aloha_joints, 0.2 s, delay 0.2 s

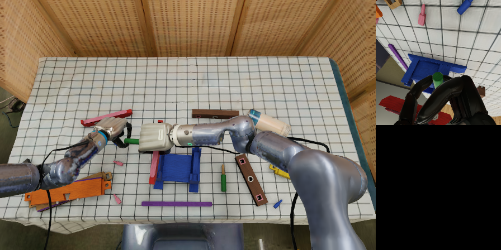R joints 87 -82 3 -61 -132 41 45, 386 75 167, -42 4 -91, 9 100 0, 15, tips -20 101 105, -40 117 133, -40 85 90, -52 87 72, -66 87 59. L joints -73 -70 3 -93 9 31 26, 440 188 106, -26 -55 -79, 96 -7 -26, 17, tips 14 97 106, 39 114 134, 33 85 81, 45 87 64, 61 89 53. Camera 204 -32 850, 37 1 -93, 1 -100 -1
[-1.276, -1.215, 0.060, -1.621, 0.165, 0.537, 0.448, 0.16, 0.014, 0.097, 0.106, 0.039, 0.114, 0.134, 0.033, 0.085, 0.081, 0.045, 0.087, 0.064, 0.061, 0.089, 0.053, 1.523, -1.429, 0.057, -1.067, -2.298, 0.710, 0.785, 0.15, -0.020, 0.101, 0.105, -0.040, 0.117, 0.133, -0.040, 0.085, 0.090, -0.052, 0.087, 0.072, -0.066, 0.087, 0.059]

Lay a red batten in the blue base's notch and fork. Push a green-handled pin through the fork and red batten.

[-1.276, -1.215, 0.060, -1.621, 0.165, 0.537, 0.448, 0.00, 0.014, 0.097, 0.106, 0.039, 0.114, 0.134, 0.033, 0.085, 0.081, 0.045, 0.087, 0.064, 0.061, 0.089, 0.053, 1.526, -1.491, 0.045, -0.991, -2.312, 0.739, 0.794, 0.00, -0.020, 0.101, 0.105, -0.040, 0.116, 0.133, -0.040, 0.085, 0.090, -0.052, 0.087, 0.072, -0.066, 0.087, 0.059]
